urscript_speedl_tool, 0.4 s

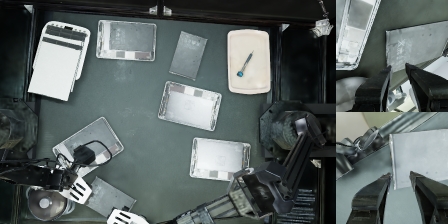R -86 804 -275, -28 96 -2, -81 -23 55, 25. L -216 794 -200, 28 89 -35, 81 -42 -41, 19. Camera 840, 6 100 7, 100 -6 0

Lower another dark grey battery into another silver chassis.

speedl(in_tool([0.001, -0.003, 0.026, 0.01, 0.00, 0.00]), a=5) # right
rq_move(143) # right
speedl(in_tool([0.002, -0.005, 0.020, 0.00, 0.00, 0.00]), a=5) # left
rq_move(183) # left
